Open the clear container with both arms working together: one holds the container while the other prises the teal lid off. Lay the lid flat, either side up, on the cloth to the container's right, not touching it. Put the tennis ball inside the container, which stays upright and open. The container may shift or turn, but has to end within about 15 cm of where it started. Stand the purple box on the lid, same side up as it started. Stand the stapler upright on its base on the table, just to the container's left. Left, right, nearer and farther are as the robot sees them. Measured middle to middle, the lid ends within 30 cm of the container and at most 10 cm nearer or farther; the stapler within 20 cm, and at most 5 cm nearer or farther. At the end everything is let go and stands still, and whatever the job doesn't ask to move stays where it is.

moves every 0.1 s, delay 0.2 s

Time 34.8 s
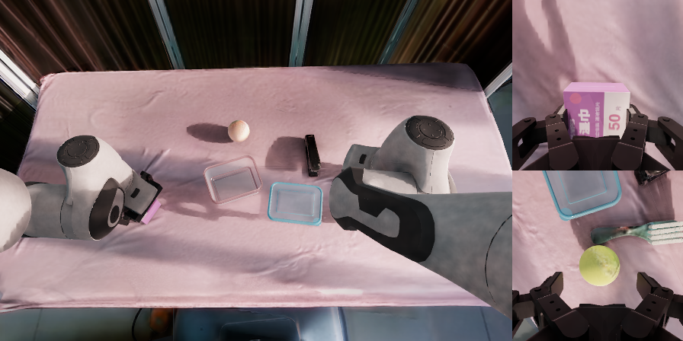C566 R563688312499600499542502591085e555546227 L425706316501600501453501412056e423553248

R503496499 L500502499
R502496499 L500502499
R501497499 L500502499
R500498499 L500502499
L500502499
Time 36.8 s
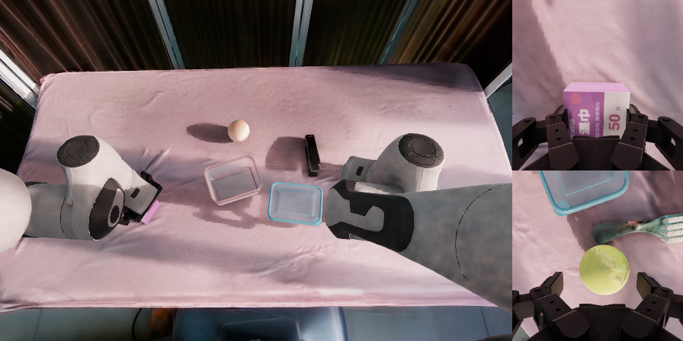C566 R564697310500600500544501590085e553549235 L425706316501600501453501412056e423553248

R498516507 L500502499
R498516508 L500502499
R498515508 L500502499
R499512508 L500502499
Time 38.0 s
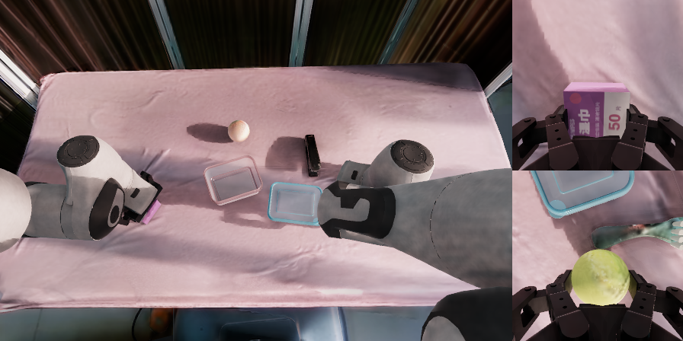C566 R563703311500600500544500590062e552551241 L425706316501600501453501412056e423553248

R501506501500499500460 L500502499
R500500500 L500502499
L500502499
L500502499
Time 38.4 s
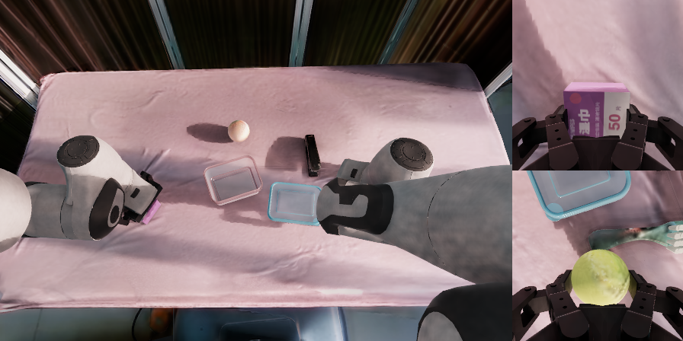C566 R563703312499600500543500590062e552551242 L425706316501600501453501412056e423553248

L500502499
L500502499
R500487499 L500492499
R500474499 L500482499
R497451500 L500470498
R495430499 L502458498
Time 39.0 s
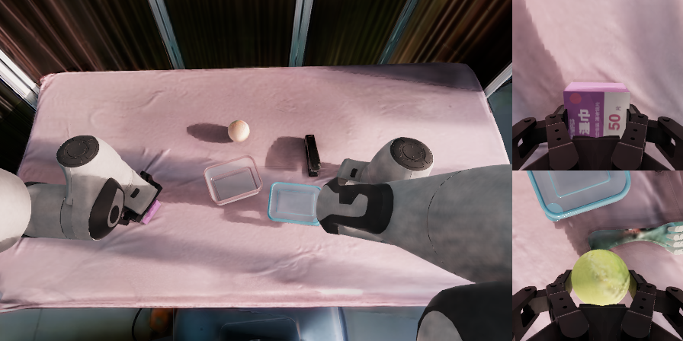C566 R563702312500600500541500591062e552550240 L425706316501600501454501411056e423552247

R481432501501508501490 L503452497
R469442502501512502490 L503450496
R459458501500515501490 L503453494
R452475501499515501490 L503459492
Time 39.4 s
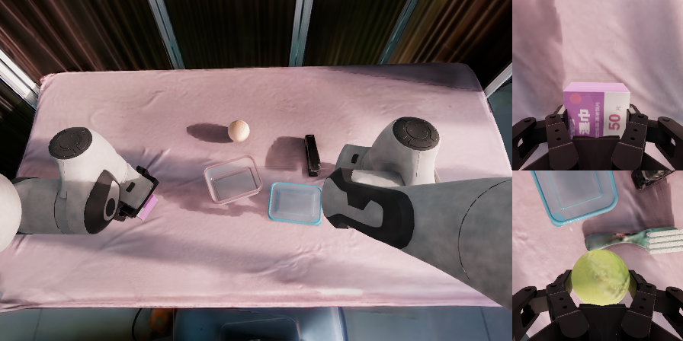C566 R560688316500600501545499589062e553548232 L424698318501600501454501411056e424550242

R450486503499516500490 L504465491
R451491504498516500490 L505469491
R464493503498513500490 L505475490
R465493505498513500490 L506480491
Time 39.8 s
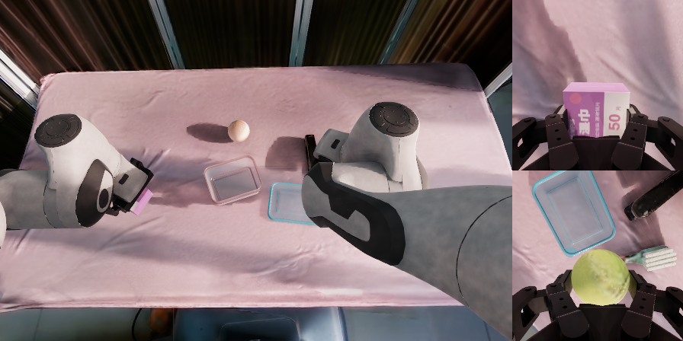C566 R545683318499600502556499583062e552546227 L424690318500600501454501411056e426548235

R463494507498515500490 L506484491
R458493509498516500490 L507487491
R464493507498513500490 L507488491
R463493508498514500490 L507488491
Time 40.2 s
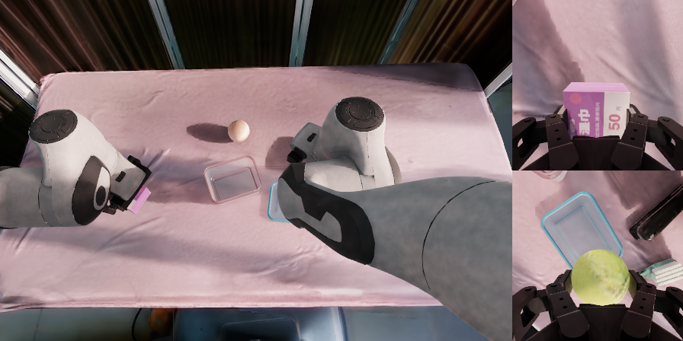C566 R534683321500600502566499576062e549547230 L423688318500600501454501411056e427547232

R462494508498515500490 L505488492
R458493510498516500490 L503491494
R465493507498513500490 L501494495
R463493508498514500490 L501498497
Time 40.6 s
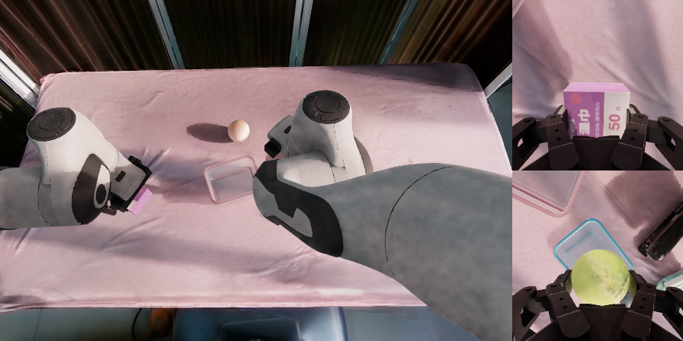C566 R523683324500600502574499567062e546548234 L425686317501600500453500412056e428546230

R462493509498515500490
R458492511498516500490 L501502500
R466492508498513500490 L501503502
R465492509498514500490 L501502502
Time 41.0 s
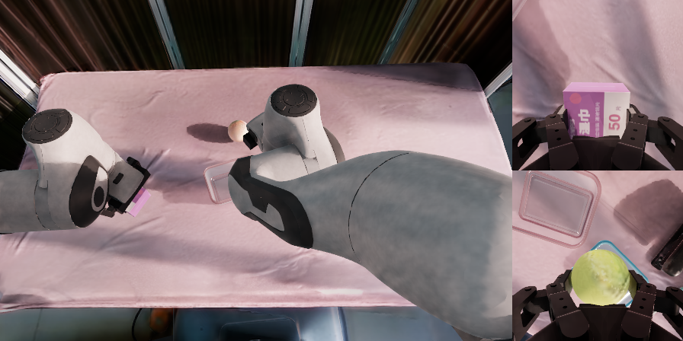C566 R511684327499600501581500558062e542550238 L425685315501600500453500412056e428546227

R464492510498515499490 L501502503
R459491511498516499490 L501502503
R466491509499513499490 L500502503
R466497509499513499490 L500502503
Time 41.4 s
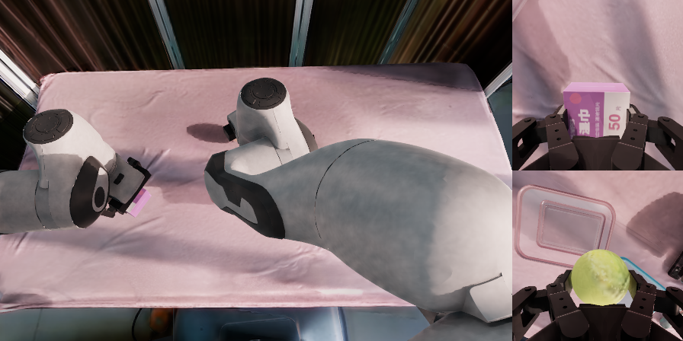C566 R499684329499600501588501548062e538552242 L425685315501600500453500412056e428546227

R467504510499515499490 L500502503
R470507510498514499490 L500502503
R478517508499511498490 L500501503
R487522506499507498490 L499500503
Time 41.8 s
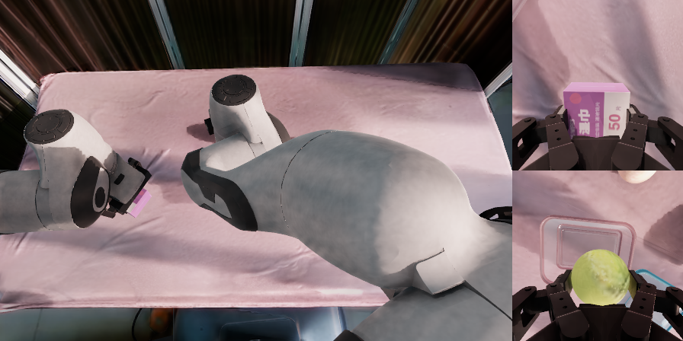C566 R488687332498600501592501538062e533556247 L425685315501600500453500412056e428546227

R495523505500505499490 L499500503
R498516505501504499490 L499500502
R500511505501503499490
R500505505502503499490
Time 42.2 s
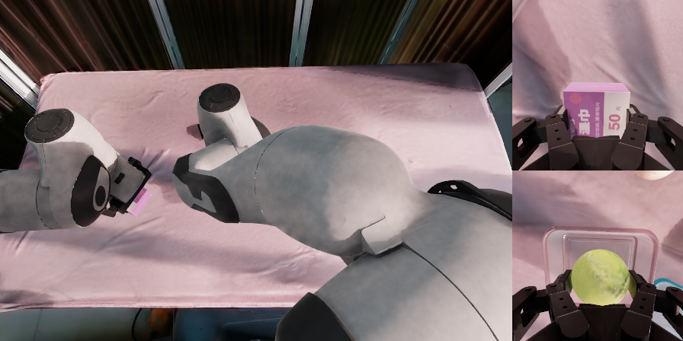C566 R485696332499600498594501535062e529560252 L425685316501600500453500412056e428546228

R500502506502503500490
R500500505502503500490
R500497505502503500490
R500496505502503500490
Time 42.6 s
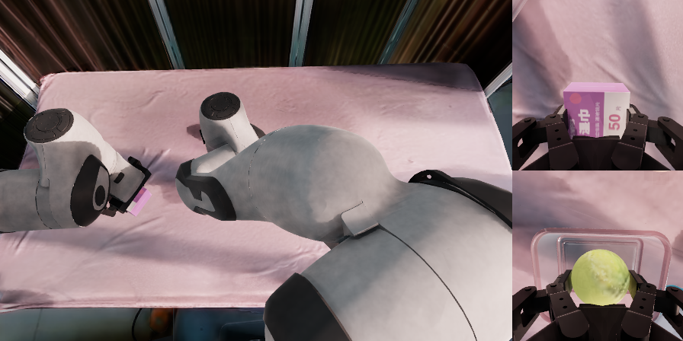C566 R485701332499600498594501534062e528563255 L425685316501600500453501412056e428546228

R500497505502503500490
R500500504
R501502504
R501502504
R501502504
R501502504
R501502504
R501502504
R501501504
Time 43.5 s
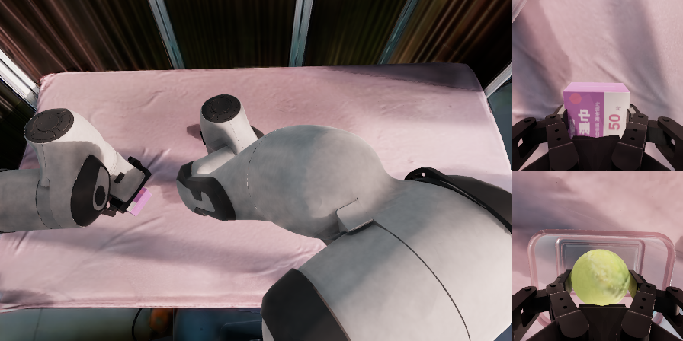C566 R485702332499600499594501534062e527563256 L425685316501600500453501412056e428546228

R501501504
R501501504
R501501504
R501501504
R501501503
R501501503
R501501503
R501501503501502499514
R501501503501502499513
R501500503501502499513
R501497504501502499508
R500480504
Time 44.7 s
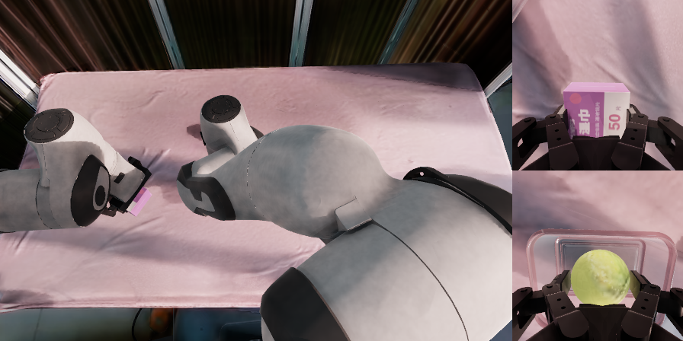C566 R485704332499600498594501534075e527564256 L425685316501600500453501412056e428546228

R501465504
R505452503
R510441500
R514437497
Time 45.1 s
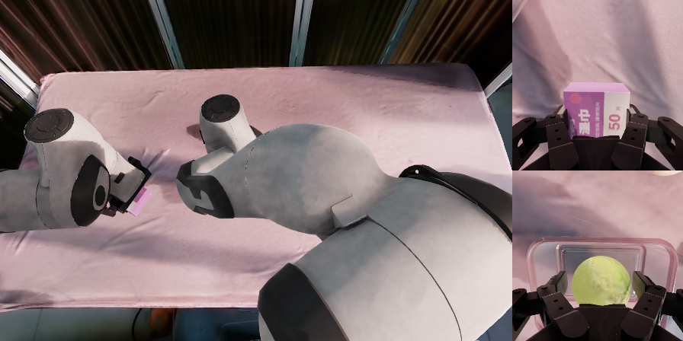C566 R484701334499600500594501533075e528563256 L425685316501600500453501412056e428546228

R529444498500505499479
R541454500500508498479
R551465500499511498482
R557477498498512498491 L506496500
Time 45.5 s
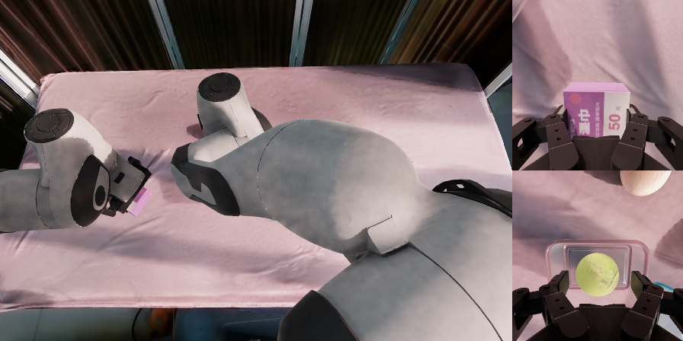C566 R486687337498600501595501530063e532559251 L425685316501600500453501412056e428546228

R558484496498513498500 L512492500
R557488495498513499500 L517488500
R541488492499510499500 L514489500
R539488492499510500500 L524490500
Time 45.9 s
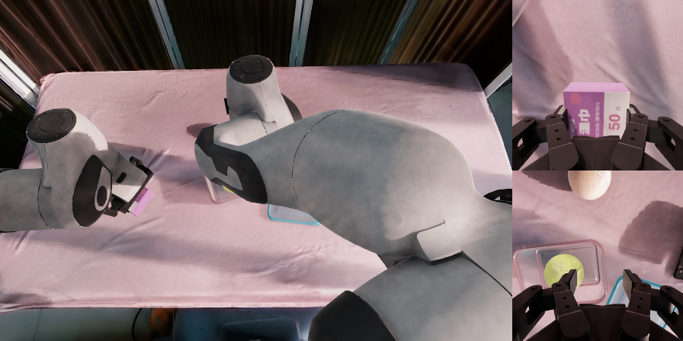C566 R502685341500600501598500518054e536556250 L427685316501600501453501412056e429546228

R540487493499511500500 L533492499
R545487495499512501500 L543494498
R537487494499510501500 L535495498
R539487495500506501500 L536495499
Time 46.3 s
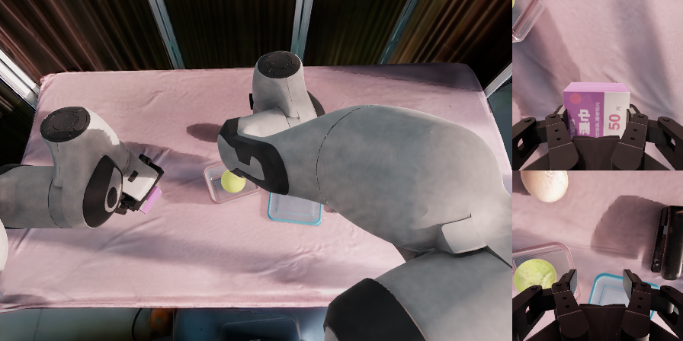C566 R513685343501600500600499509054e539556250 L435684317500600502453502412056e430546227

R540488495500503501500 L538495501
R544488496 L544495502
R535488494 L536496502
R537488495 L538497502
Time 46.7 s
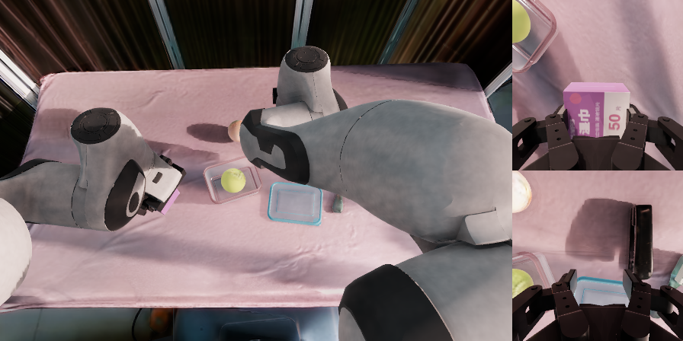C566 R525685346501600500600499503054e542556251 L446683316500600503453502412056e432546226

R539488496 L540499503497499500500
R544489498 L546500503497499500500
R535489497 L536501503497500500500
R536489498 L537501504497500500500
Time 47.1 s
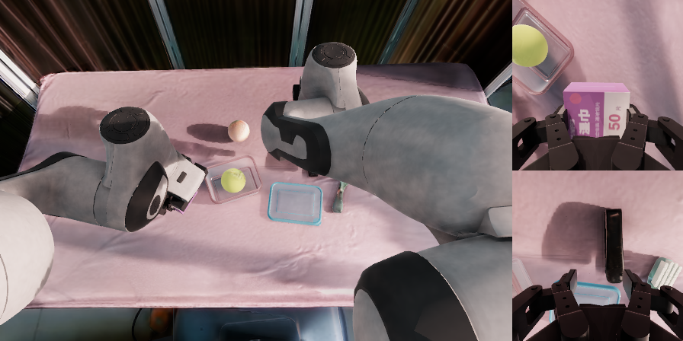C566 R536685348501600500600499502054e545556251 L457682316500600503454503411056e434546227

R537490500 L538501504496500500500
R542490503 L544501505496500500500
R533490503 L536501505497500500500
R536491505 L538501505497500501500
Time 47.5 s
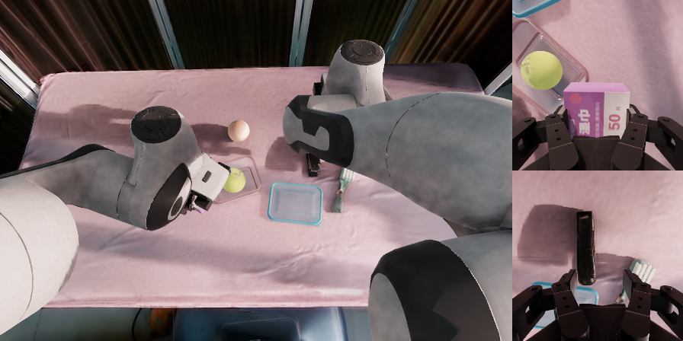C566 R547685349501600500600499502054e547556252 L468682317501600503454503411056e435547230

R537493506 L540501504497500501500
R542494507 L546501505497500501500
R533494505 L536501504497501500500
R535494505 L538501505497501500500
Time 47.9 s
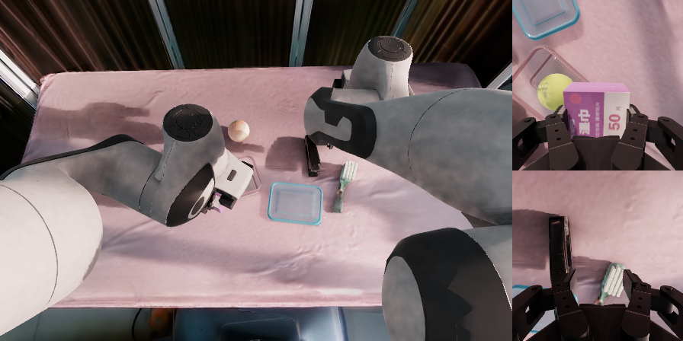C566 R558685351501600501600499502054e550557253 L480682317501600503454503411056e436548233

R537493506 L539502505497500501500
R542493507 L545501505497500501500
R533492504 L537501505497500501500
R534492504498499502500 L539502505497500500500
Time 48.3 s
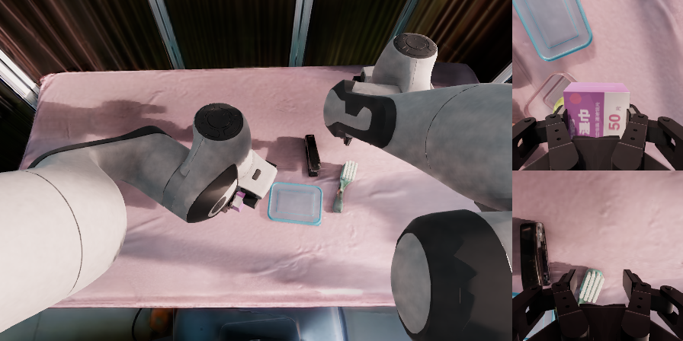C566 R569685354501600502600499502054e553558256 L491682318501600503453503412056e438549238

R534492505498499502500 L541502505497500501500
R538492506498499502500 L546502506497500501500
R529492504498499501500 L537501505497500501500
R524492503498498501500 L539502505497500500500
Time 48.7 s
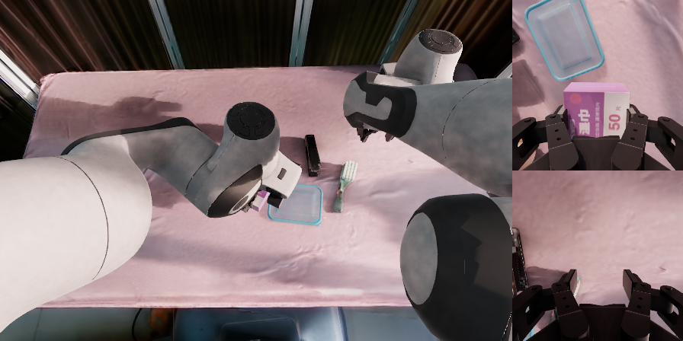C566 R580686357501600502600499502054e556560258 L502682318501600503453503412056e440551243

R518492502498498502500 L540502506497500501500
R517491501498498502500 L546503506
R513491500498499502500 L536502506
R508490498 L535512506e517518526
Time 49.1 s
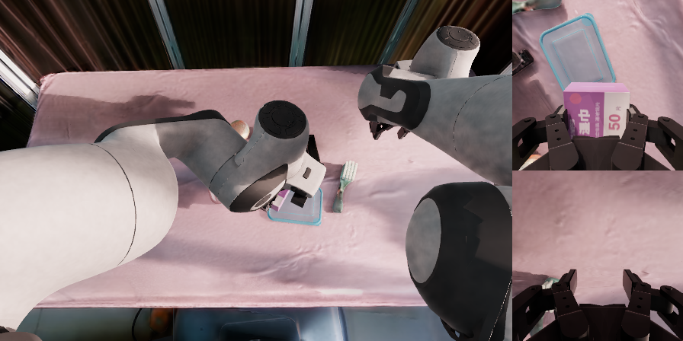C566 R587686359501600502600498502054e558562260 L513682318501600502453503412056e443554248

R504490497498499502500 L533522507e519522529
R501490497498498502500 L527524507
R501489496498498502500 L519531507
R501489496 L511533508
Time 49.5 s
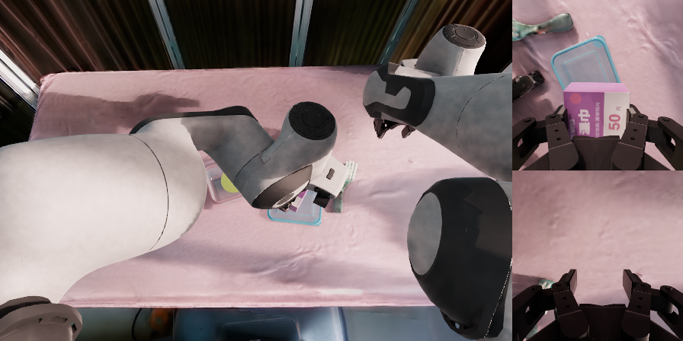C566 R589686359502600501600498502054e559563261 L523685318501600502453502412056e447558253

R501490497 L506533509
R501492497 L505527510
R500494497 L505523509
R499496496 L505518509
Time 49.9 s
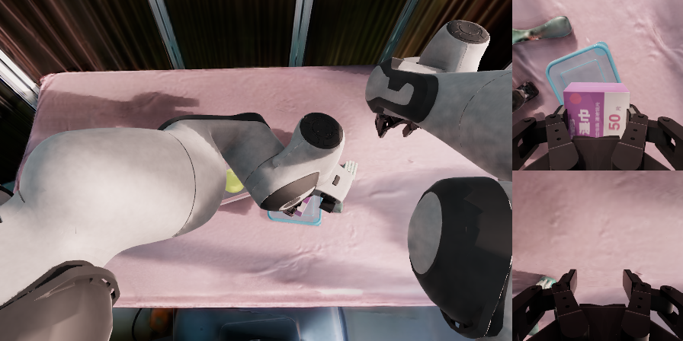C566 R589685359500600500600500504054e559563261 L525694318500600500453500412056e450562258

R498497497 L505515508
R498499497 L505513508
R498500497 L504510508
R498501497 L504510507
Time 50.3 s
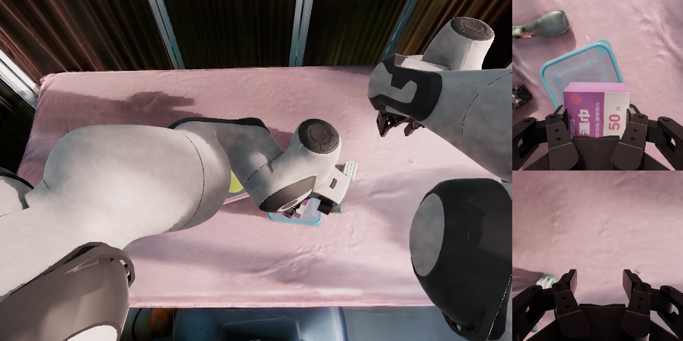C566 R589683359500600499600500504054e559562261 L525699318500600500453500412056e451565261

R498501497 L504510507
R498501498 L504511507
L504511507
L504509508
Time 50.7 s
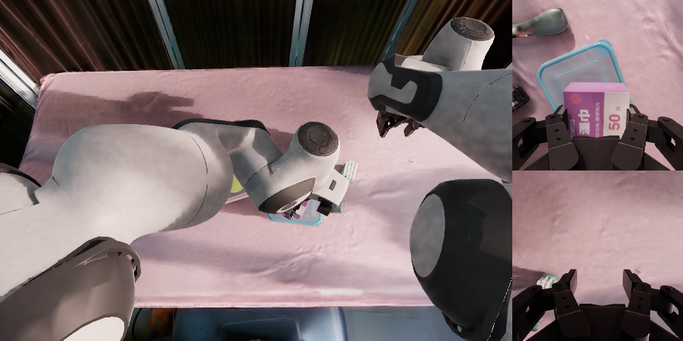C566 R589684358500600499600500504054e559562260 L525701318500600500453500412056e452566262

L504507508
L504504508
L504503507
L503503507
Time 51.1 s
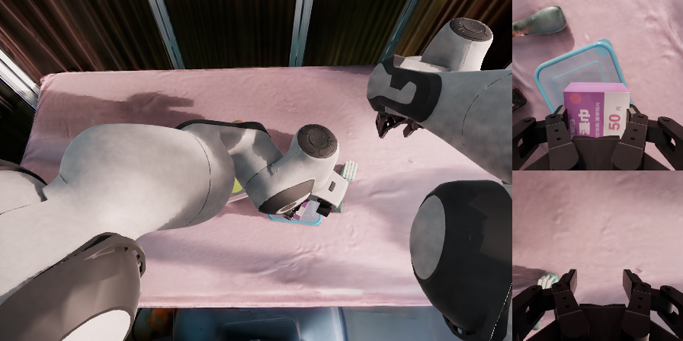C566 R589684358499600499600501504054e559562260 L525703318500600500453500412056e452567263

L503503506
L502503504
L501502502
hold
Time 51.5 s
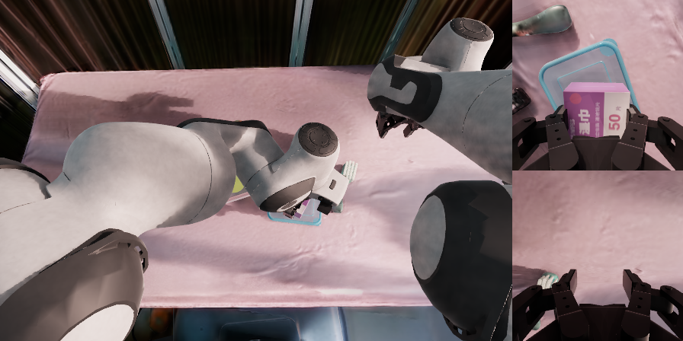C566 R589684358500600499600501504054e559562260 L526703320500600500453500412056e452568264

hold
L498500499
L498500499
L498500499
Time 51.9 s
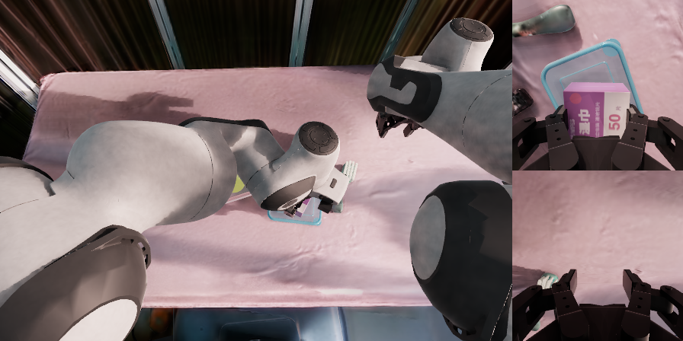C566 R589684358500600500600500504054e559562260 L526703320501600500453500412056e453568264

L498500499
L498500499
L498500499
L498500499
L498499499500500500526
L498499499500500500526
L499498499500500500524
L499496499500500500514
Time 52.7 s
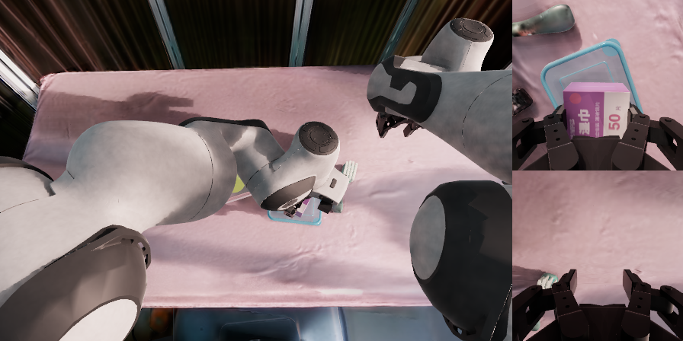C566 R589684358500600500600500504054e559562260 L526703320500600500453500412068e453568264

L500485499500500500505
L500473499
L499458500
L499447498
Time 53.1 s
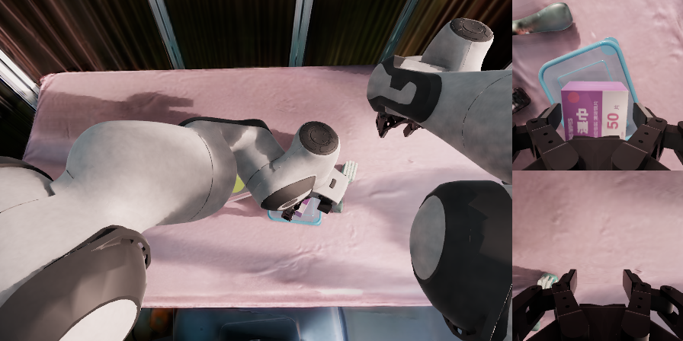C566 R589684358500600500600500504054e559562260 L525703320499600500453499412082e452567263

L497444497
L486448494
L475454492
L467461489
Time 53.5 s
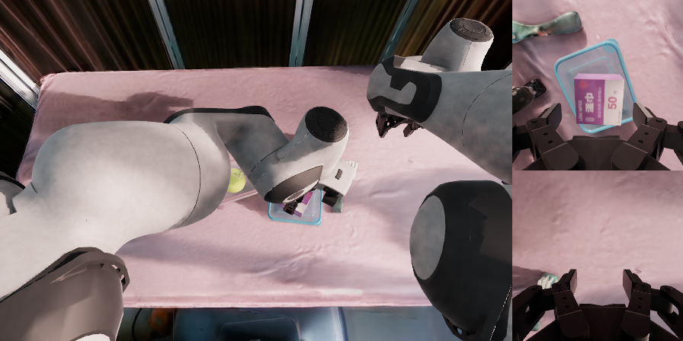C566 R589684358500600500600500504054e559562260 L525689321498600501454500411082e449562258

R493501500 L457472486
R486501499 L451480484
R480500498 L449486483
R470500497 L448489483
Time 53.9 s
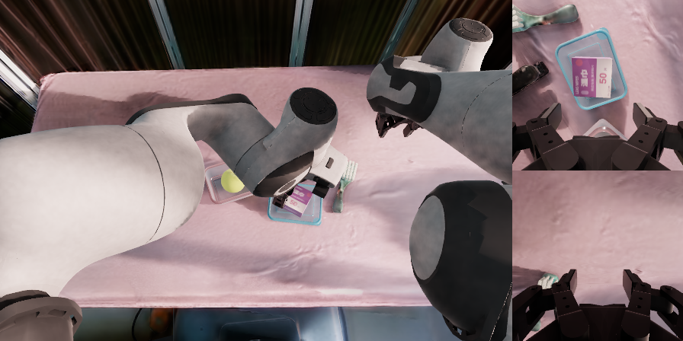C566 R588684358500600500600500504054e558562260 L516680321499600500454499411082e444556250

R463498496 L449490484
R458497494 L450490485501501497500
R454495493 L450490486502501497500
R453494492 L450490487503501497500
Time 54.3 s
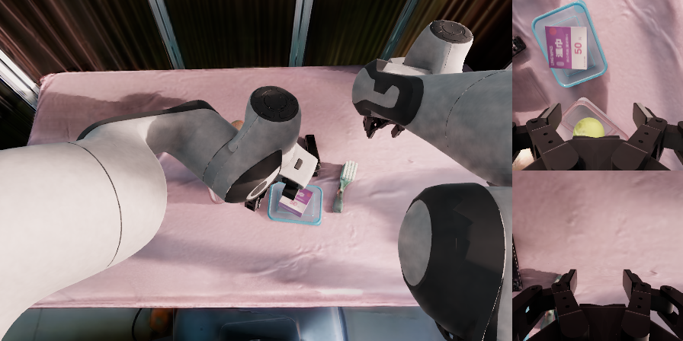C566 R580685358500600499600500503054e556562260 L502679318498600498454497411082e441552243

R454494491 L450490487503501497500
R455494491 L449490488503501497500
R456494491 L449491489503501497500
R456494491 L449491490503501497500
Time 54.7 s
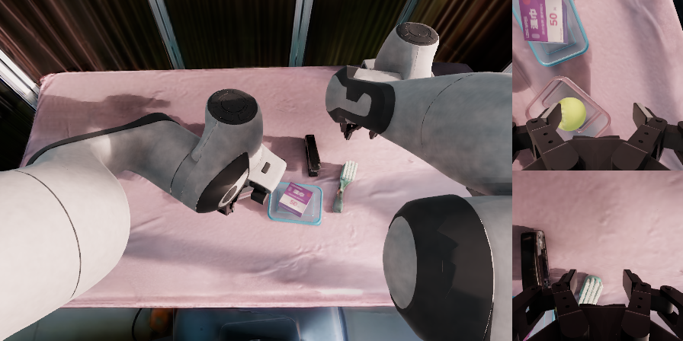C566 R563685357499600499600501503054e551560258 L486677315498600497454496411082e437548233

R458494492 L449491490504501497500
R459494492 L450491490504501497500
R461494493 L450491490504501498500
R470495493 L454491490504501498500
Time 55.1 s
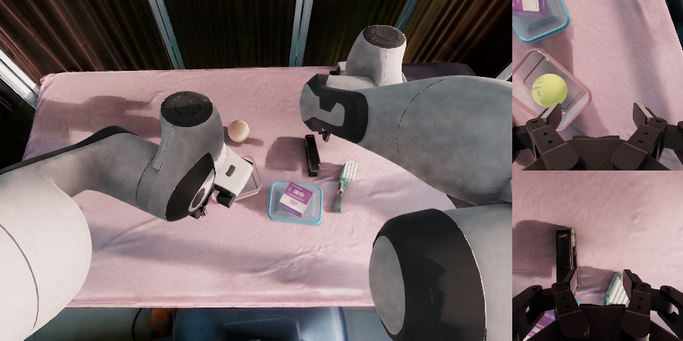C566 R550685356499600499600501503054e548559257 L471675313499600497454496411082e436546224

R479495494 L460492491504501498500
R487495495 L467493492503501498500
R492495496 L474494493503501497500
R494495496 L479495494503500497500
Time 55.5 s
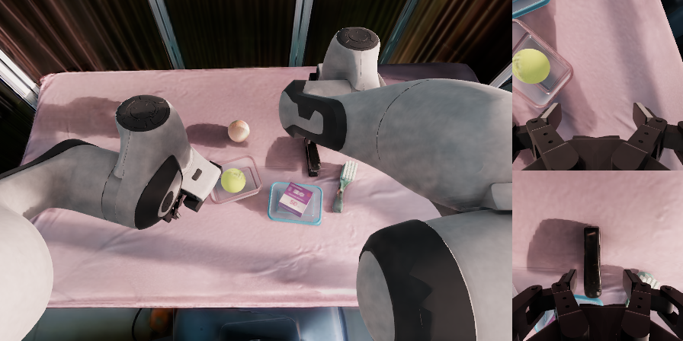C566 R541685355499600499600501503054e546559256 L459674311498600498454497411082e434545218

R496494496 L485496494503500497500
R497494496 L487496495503501498500
R498494497 L489496496502501498500
R499495497 L489496496502501498500
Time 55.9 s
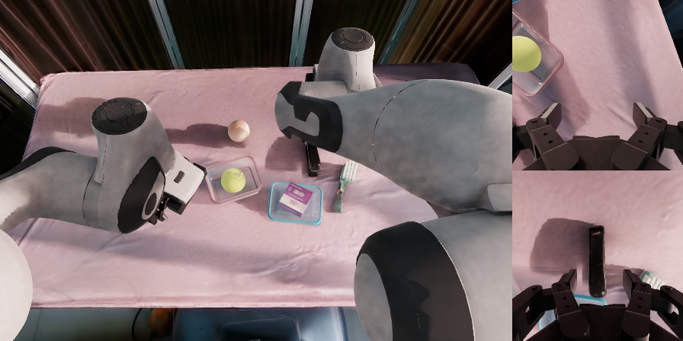C566 R539685355499600499600501503054e545559256 L454673310499600498454497411082e433545215

R499495497 L488496496502501498500
R499496497 L487496496502501498500
R500497497 L488496496502501498500
R502498498 L491496496502501498500
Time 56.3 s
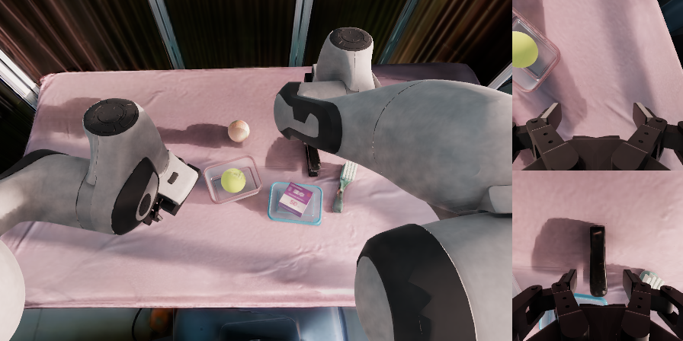C566 R539684354500600500600500504054e546558255 L451673310499600498454498411082e433545214

R503499499 L494497496
R503500500 L496497496
L497497496
L498497496
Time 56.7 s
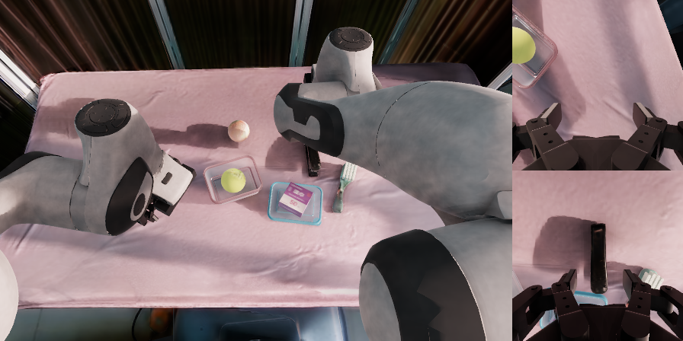C566 R539683354500600500600500504054e546558254 L449673309499600498454498411082e433545213

L498497496
R499501501 L498497497
L498498498
hold
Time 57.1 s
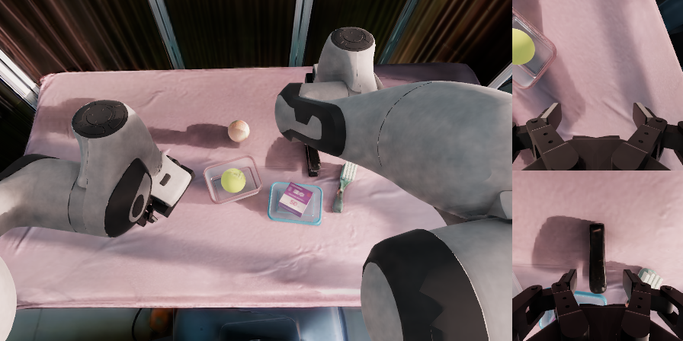C566 R539683354500600500600500504054e546558254 L449672309500600498453499412082e433545212

hold
L502501502
L502501502
L502501502
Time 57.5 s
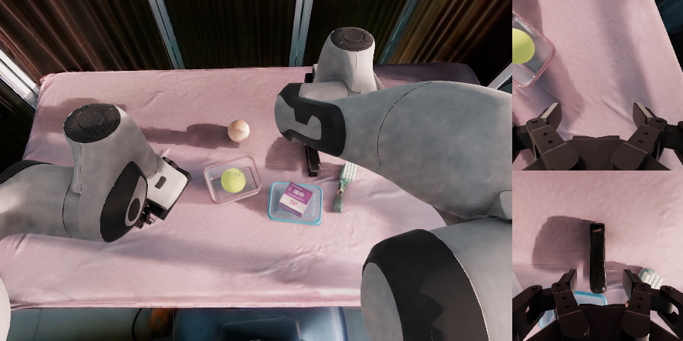C566 R539683354500600500600500504054e546558254 L448672308500600500453500412082e433545210

L502502501
L501502501
L501502501
hold
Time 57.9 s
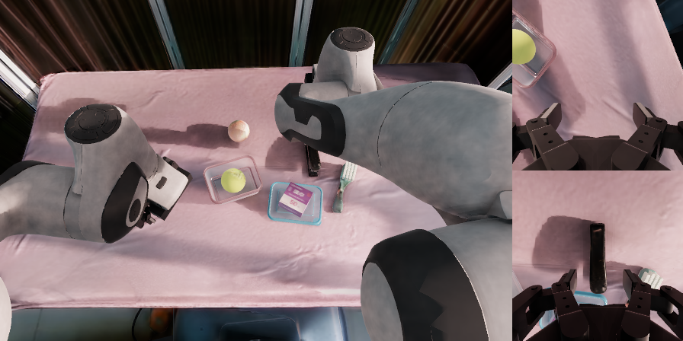C566 R539683354500600500600500504054e546558254 L449672308500600500453500412082e433545210

hold
R499511501 L489501500
R498522500500499500500 L478501498
R498530500 L464500496
R498534500500498500500 L454500494
R497532499 L452498493
